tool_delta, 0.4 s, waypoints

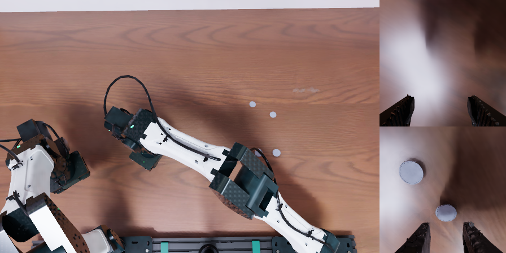R -133 873 223, -3 100 2, 54 0 84, 29. L -337 850 157, 1 100 -1, 86 0 52, 38. Camera 906, -4 94 33, 100 4 0

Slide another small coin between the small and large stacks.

R467574457500504556499 L500500500500500500501
